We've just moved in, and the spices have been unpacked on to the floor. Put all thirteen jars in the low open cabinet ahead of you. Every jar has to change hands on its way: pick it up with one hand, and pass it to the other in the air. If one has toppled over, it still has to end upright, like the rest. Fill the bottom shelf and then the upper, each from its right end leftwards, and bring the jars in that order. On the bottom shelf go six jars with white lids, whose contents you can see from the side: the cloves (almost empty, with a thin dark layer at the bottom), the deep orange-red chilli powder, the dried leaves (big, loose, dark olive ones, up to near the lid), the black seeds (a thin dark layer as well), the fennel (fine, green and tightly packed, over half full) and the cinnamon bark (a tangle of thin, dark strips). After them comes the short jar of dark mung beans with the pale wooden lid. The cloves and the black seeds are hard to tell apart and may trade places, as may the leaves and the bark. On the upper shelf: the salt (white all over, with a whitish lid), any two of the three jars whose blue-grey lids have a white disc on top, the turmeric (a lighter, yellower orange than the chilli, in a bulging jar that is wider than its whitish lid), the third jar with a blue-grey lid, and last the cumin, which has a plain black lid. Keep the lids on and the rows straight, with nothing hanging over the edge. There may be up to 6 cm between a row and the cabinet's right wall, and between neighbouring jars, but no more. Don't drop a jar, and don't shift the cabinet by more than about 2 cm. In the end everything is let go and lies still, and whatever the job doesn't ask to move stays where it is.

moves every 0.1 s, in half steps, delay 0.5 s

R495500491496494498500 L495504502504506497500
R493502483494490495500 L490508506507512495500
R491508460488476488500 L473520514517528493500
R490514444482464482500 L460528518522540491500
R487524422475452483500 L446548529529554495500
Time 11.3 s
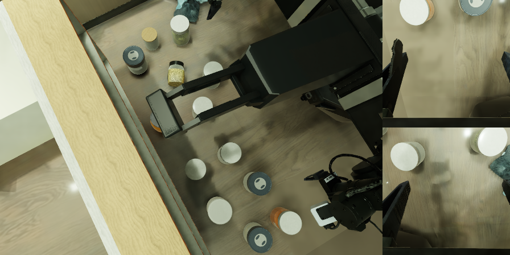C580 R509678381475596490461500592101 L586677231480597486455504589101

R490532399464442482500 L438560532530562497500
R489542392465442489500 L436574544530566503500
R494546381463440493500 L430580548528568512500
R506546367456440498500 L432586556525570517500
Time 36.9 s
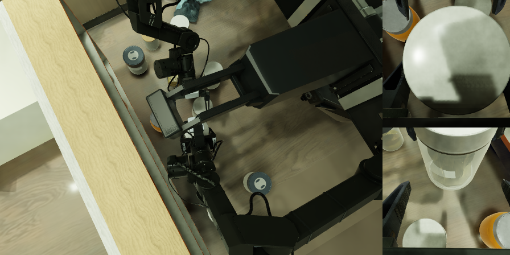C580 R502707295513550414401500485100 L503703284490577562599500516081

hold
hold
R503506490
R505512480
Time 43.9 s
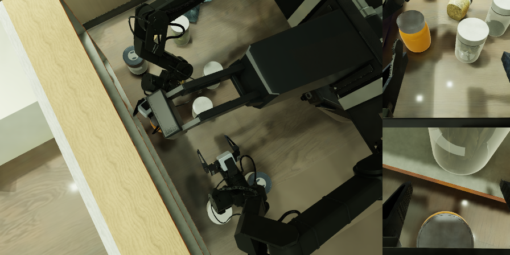C580 R461725296449561439422498562096 L516706273455538581588501548100

R604508610521428497500
R601508606518430495500
R598510604516430495500
R594510602513428497500
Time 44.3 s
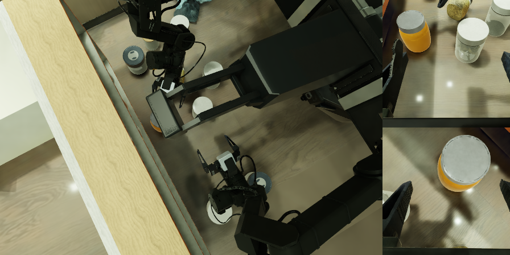C580 R483725317488574434401496514096 L516706273455538581588501548100

R579512584508438497500
R568514570507448495500
R544512546504464497500
R524512528503480499500
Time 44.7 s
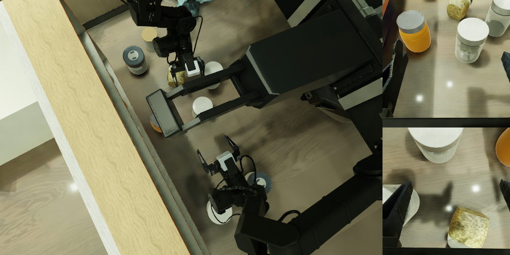C580 R504727338522581446408497460096 L516706273455538581588501548100

R509508513502490501500
R504504506
hold
hold
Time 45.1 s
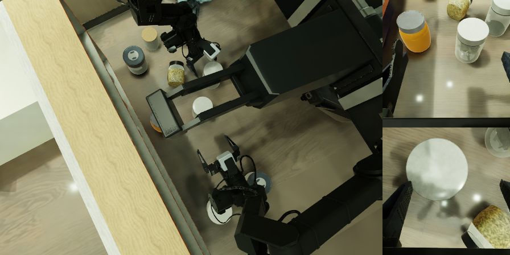C580 R518729352541582461431500428096 L516706273455538581588501548100

hold
R499510502
R504520502
R510540498
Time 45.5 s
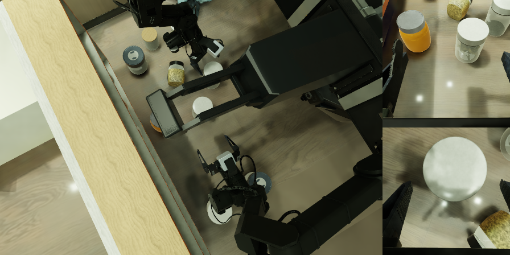C580 R519730353543582463434501425096 L516706273455538581588501548100

R510554494
R516556486
R521552479
R521534479
R517520484
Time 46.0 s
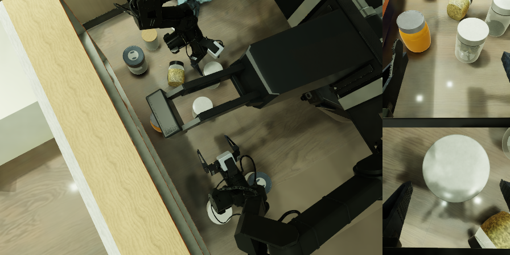C580 R520734354542583464434501425096 L516706273455538581588501548100

R508506488497502501462
R503500490497502501462
R504498496500500500476
R504498497500500500478
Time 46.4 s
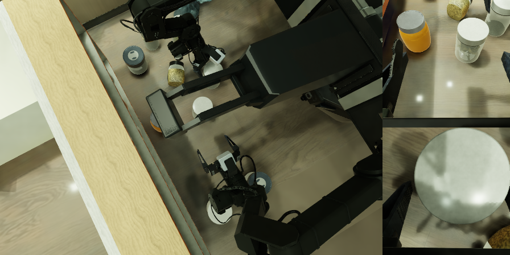C580 R523744352543583464434501425096 L516706273455538581588501548100

R504496497498500499478
R504496497498500499478
R504486493501500498490
R505476489502502496490
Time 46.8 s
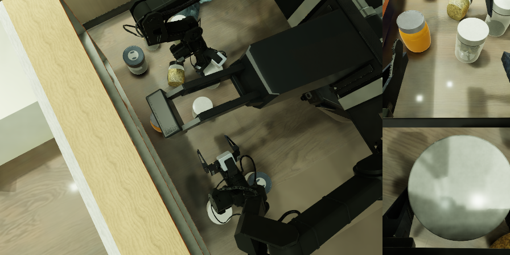C580 R524745351541583463434500425082 L516706273455538581588501548100

R509448478504504493490
R513426469506504492490
R515398447504506491490
R514382436503510490490
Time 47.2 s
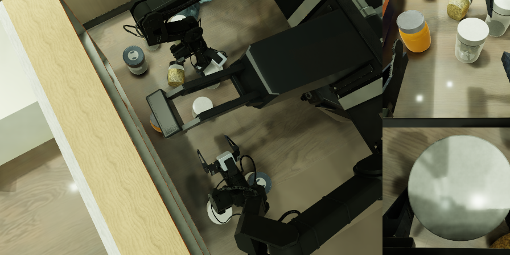C580 R524745350541584464434500425082 L516706273455538581588501548100

R509380419498512490490
R502386410497514492490
R491404393493514496490
R478420378487516500490
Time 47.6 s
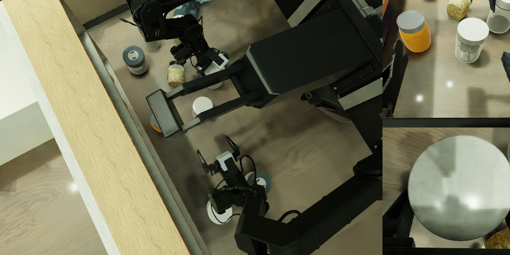C580 R525733345543585468431508428082 L516706273455538581588501548100

R467442368487516505490
R461456362487516505490
R456470360488518505490
R455478362489516508490
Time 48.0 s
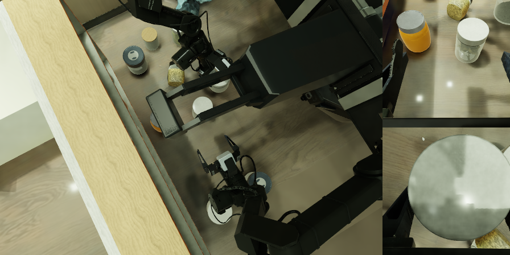C580 R526712330543584467424513436082 L516706273455538581588501548100

R461486380490514506490
R467490399491512505490
R476494432494508504490
R484492452495506502490
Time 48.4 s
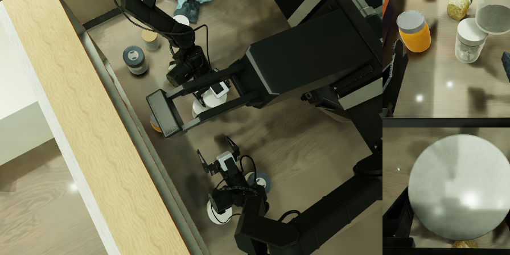C580 R519704305535584458417507445082 L516706273455538581588501548100

R492492476
R495492487
R497492492
R499492493
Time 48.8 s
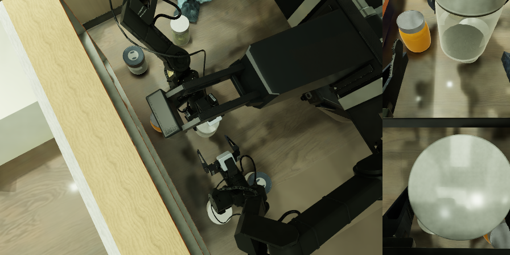C580 R512704287527584453413501451082 L516706273455538581588501548100

R497492492
R497492492
R498492495
R499494497
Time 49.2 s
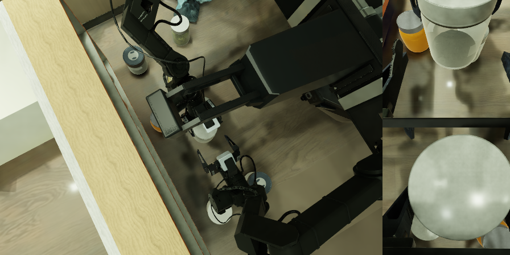C580 R512704285527584453413500451082 L516706273455538581588501548100

hold
hold
hold
hold
L496506509
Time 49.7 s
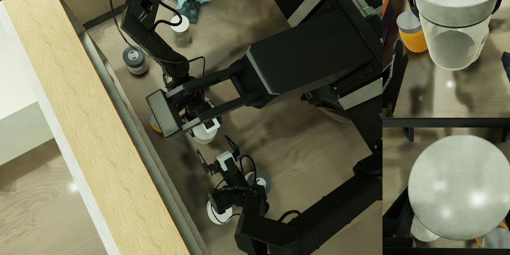C580 R512703284527583452412500452082 L516706273455538581588501548100

L489512517
L481524533
L472532544
L471534550
L472534548
L476524535
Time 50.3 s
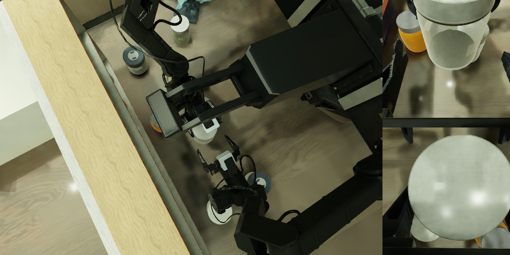C580 R511703284527583451412500452082 L516707274455538581588501548100

L483516525
L488506512502500501460
L493500505500500500460
L496498500500498500473
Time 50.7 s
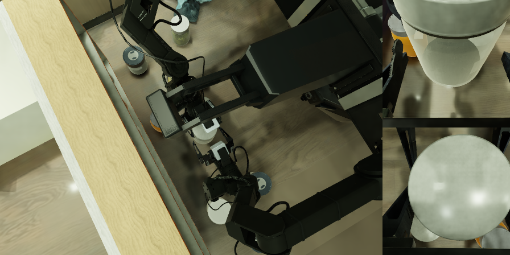C580 R511703284527583451412500452082 L511714283455538581588501548100

L497498501500500500479
L497498501500500500479
L497498501500500500479
hold
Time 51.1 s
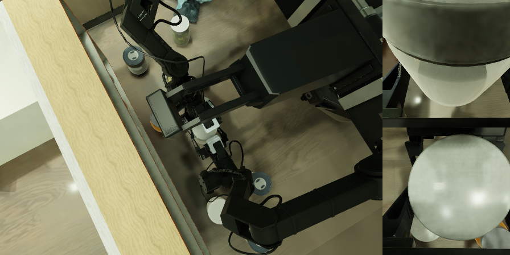C580 R512703284527583451412500452082 L509716286455538581588501548081

R500500500499500502520
R500500500499500502520
R501502503500500500515
R501506507 L496492500
R496508516 L499492493506498505490
R490508524 L503492486508498506490
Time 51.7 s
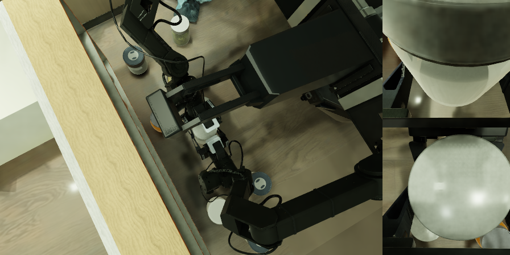C580 R511703284527583451412500452085 L509716286455539580587501548081

R478512549504502500500 L512510466511496510490
R466514568 L522522451516494512490
R458520598504506497500 L506530447511486510490
R457524619504508497500 L490528453504482504490
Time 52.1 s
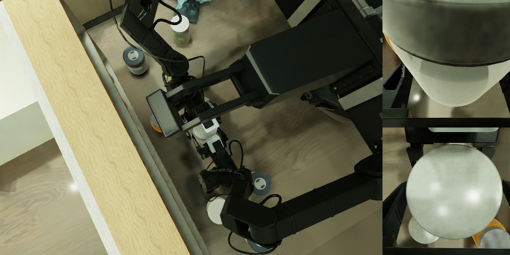C580 R511702283527582450412500453100 L509716286455537581587500549081

R459532636505508498500 L444508464501468503490
R465536639507506499500 L413498464497456501490
R468540645509508500500 L381486470498446504490
R471538644509510500500 L364482477500440504490
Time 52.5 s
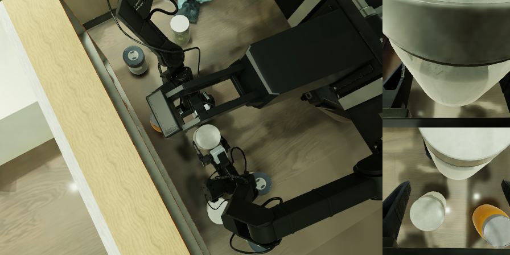C580 R506704295528581449411502454100 L511719278448526581584501554081

R476540649513510502500 L360484480502434505490
R476540647513510502500 L361486478504430506490
R481538647513510502500 L380496476502436505490
R482540649513512502500 L399502474500442504490
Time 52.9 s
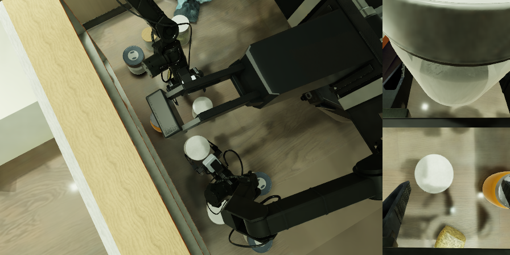C580 R499709319528580447409504458100 L495720270427527563565499576081

R486540649512514499500 L420508472499452497490
R486540649511516501500 L434510472498462490490
R486536649508516502500 L449510472496476489490
R489534649507516504500 L459510475495484491490
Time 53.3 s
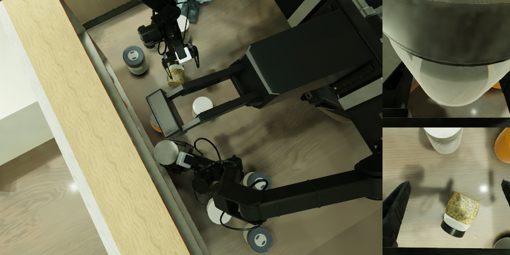C580 R494715345524582447407504464100 L470720265407527523524498597081

R488534646505518503500 L474510480495488493490
R488534641502516505500 L486508488497492496490
R488530623500514504500 L497508492
R492524606500512504500 L501508494
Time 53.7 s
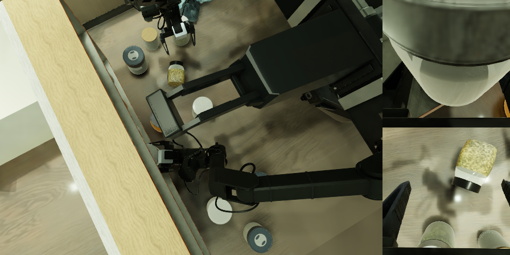C580 R491722372519583447404504471100 L457724261406535499498499600081

R491516572500506504500 L503508495
R494510548 L503506495
R496504522 L503506495
R496502512 L503508495
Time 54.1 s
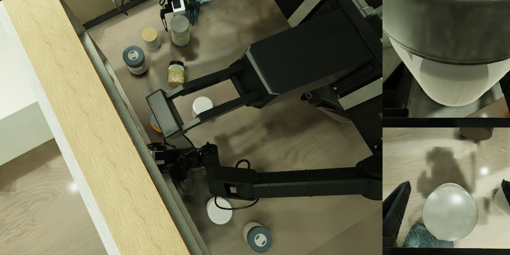C580 R489728398512583445402502482100 L454725259407537494493500600081

R500500504 L503506495
R500500504 L502504496
R500498504
R500498504
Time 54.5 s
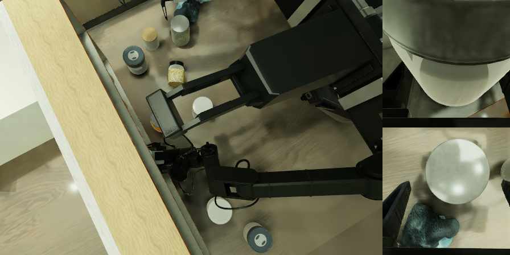C580 R488731408509583445401500484100 L454725259407537494493500600081

hold
hold
hold
hold
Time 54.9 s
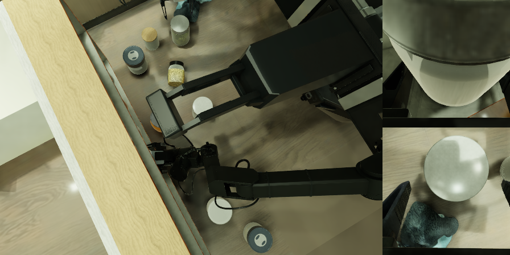C580 R488731408509583445401500484100 L454725259407537494493500600081

R500506500500502500500 L501502498499500497517
R501512498 L503502499499500497517
R505526494 L502500501500500500513
R506540487 L501498503
R510554476 L507496504
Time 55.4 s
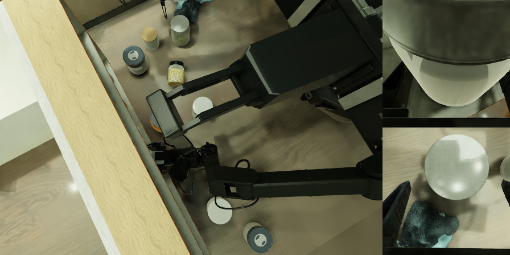C580 R488731408509583445401500484100 L454725259407537494493500600081

R510564467 L515496505501504498500
R508550466 L529494505
R506530470 L539490502500506500500
R502512483497500501460 L561492503502514496500
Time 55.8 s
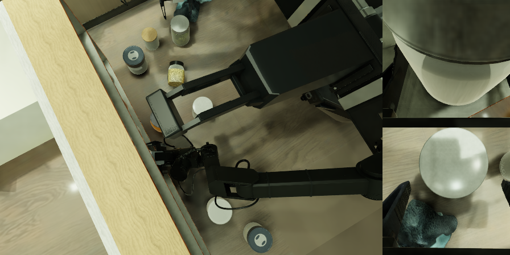C580 R487735408508584446401500485100 L454725259408537493492501600097

R501504489497500501460 L578494505504518493500
R504502496498500499473 L606484506504534488500
R502500496500500500478 L630480513504548484500
R502500496501500498478 L642470510502556483500
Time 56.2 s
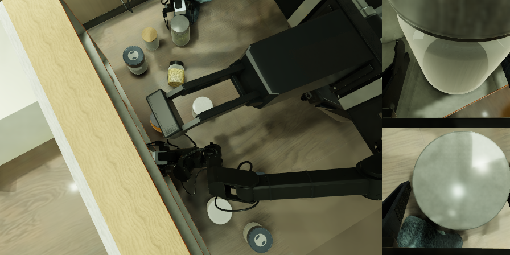C580 R489744403508583445401500485100 L459724259408538495494500600097

R502500496500500500478 L645464514500562487500
R505490489501500498490 L645460523497564492500
R508478479 L642456528497564496500
R517456453504496496490 L618456536500556500500
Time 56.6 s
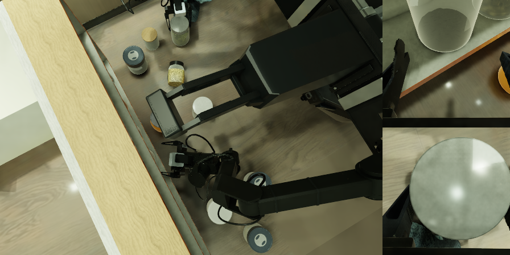C580 R489744403508583445401499485082 L478722261412544517517498598097

R523438431505490494490 L593454537502548505500
R529422396504488493490 L555464534502532505500
R534418378506486492490 L527476527504516502500
R537420367502484492490 L507486517503506504500
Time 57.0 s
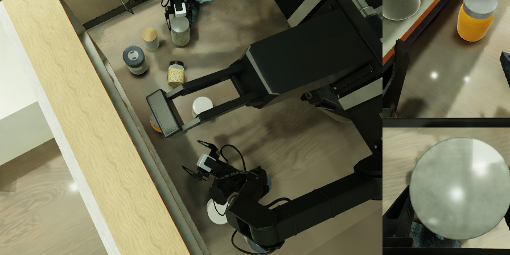C580 R490743401508584446401500485082 L505714267430547553560499580097

R533426365496482494490 L505494509
R531434361493480496490 L503498504
R529436356490480497490 L501498503
R526438348486480497490
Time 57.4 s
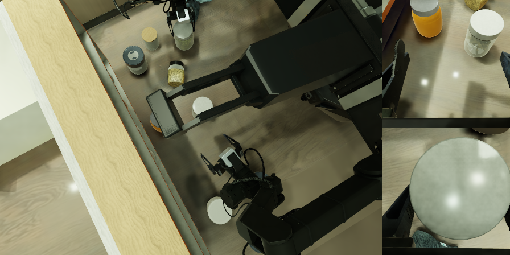C580 R495732385516587453403505477082 L518707273442545568577501564097

R519442344483480498490 L501498503
R517448343480480499490
R519450344481482497490
R520454343484482496490
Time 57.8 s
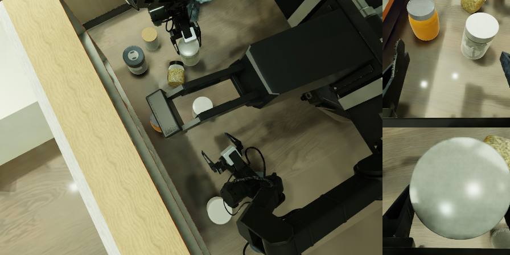C580 R501720360524587457407509466082 L518706273443545569577501564097

R522458339486482497490
R520462338487484500490
R522464339490484502490
R519468358492488503490
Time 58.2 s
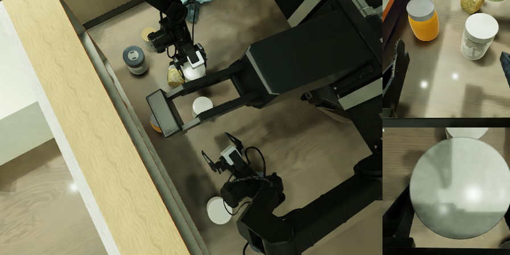C580 R505712332529585456412506453082 L518706274443544569577501563097

R516470374492490503490
R509478415495494502490
R505482440494498499490
R501488471
